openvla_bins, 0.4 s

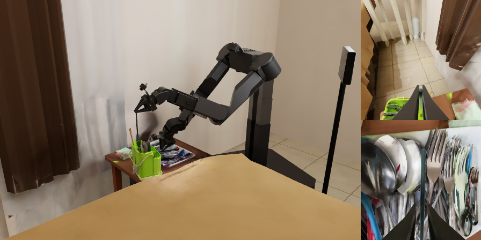R -106 169 1944, -37 81 46, -47 -59 66, 16. L -222 -47 1677, -80 55 -24, -45 -29 85, 4. Camera 868, 0 -94 -34

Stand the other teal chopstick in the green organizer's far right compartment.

126 131 129 128 129 129 40 127 146 135 128 128 130 0
